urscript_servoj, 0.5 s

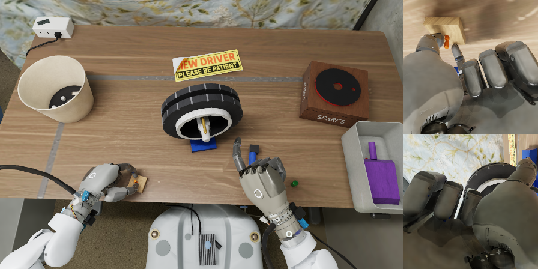R joints -104 -24 -7 -130 -135 -16 -22, 398 -134 183, 91 -22 -35, -41 -60 -69, 89, tips -51 -124 234, -47 -232 233, -9 -152 134, 12 -153 130, 32 -156 123. L joints 101 65 4 -124 13 10 20, 364 212 25, 11 -46 -88, 97 25 0, 17, tips -50 155 225, -51 182 227, -23 155 128, -2 156 126, 18 165 120. Camera 163 4 823, 41 0 -91, 0 -100 0
servoj([-1.8119, -0.4248, -0.1281, -2.2746, -2.3495, -0.2795, -0.3814]) # right
rq_move(15) # right
set_thumb([-0.051, -0.124, 0.234]) # right
set_index([-0.047, -0.232, 0.233]) # right
set_middle([-0.009, -0.152, 0.134]) # right
set_ring([0.012, -0.153, 0.130]) # right
set_little([0.032, -0.156, 0.123]) # right
servoj([1.7661, 1.1425, 0.0785, -2.1674, 0.2354, 0.1769, 0.3448]) # left
rq_move(211) # left
set_thumb([-0.050, 0.155, 0.225]) # left
set_index([-0.051, 0.182, 0.227]) # left
set_middle([-0.023, 0.155, 0.128]) # left
set_ring([-0.002, 0.156, 0.126]) # left
set_little([0.018, 0.165, 0.120]) # left

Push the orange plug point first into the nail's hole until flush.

servoj([-1.7107, -0.4132, -0.2552, -2.1586, -2.4889, -0.3444, -0.4876]) # right
rq_move(7) # right
set_thumb([-0.051, -0.125, 0.234]) # right
rq_move(214) # left
set_index([-0.051, 0.183, 0.227]) # left
